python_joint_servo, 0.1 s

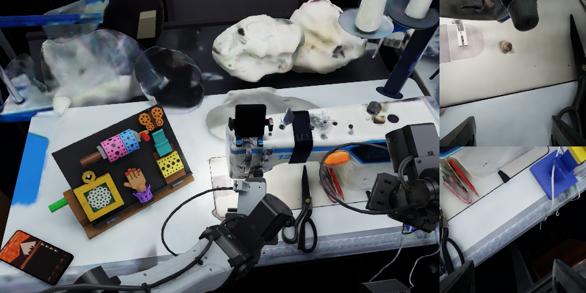R joints 0 51 63 -82 16 31, 162 -256 209, 33 -28 -90, -56 -83 5, 60. L joints -55 71 33 -11 -22 -39, 229 -14 89, 65 -29 -70, -22 -96 19, 54. Camera -95 109 820, 58 -7 -81, -13 -99 0
right.servo_j([0.000, 0.885, 1.094, -1.426, 0.275, 0.535])
right.gripper.move(0.060)
left.servo_j([-0.964, 1.237, 0.574, -0.191, -0.382, -0.678])
left.gripper.move(0.054)

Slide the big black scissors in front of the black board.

right.servo_j([-0.190, 0.973, 1.121, -1.407, 0.166, 0.435])
left.servo_j([-1.084, 1.423, 0.690, -0.144, -0.540, -0.782])
left.gripper.move(0.055)
